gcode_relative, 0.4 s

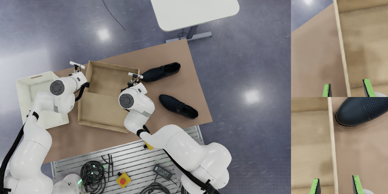R 450 -154 147, 28 -13 -95, -42 -91 0, 50. L 590 138 145, 28 -13 -95, -42 -91 0, 50. Camera 199 -155 1445, 15 -4 -99, -25 -97 0

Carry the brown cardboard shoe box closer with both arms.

T1 G91 G1 X0.1 Y1.5 Z-31.7 A-0.1 B0.2 C0.4 S27.9
T2 G91 G1 X-2.2 Y0.7 Z-31.4 A-0.1 B-0.3 C0.0 S28.2
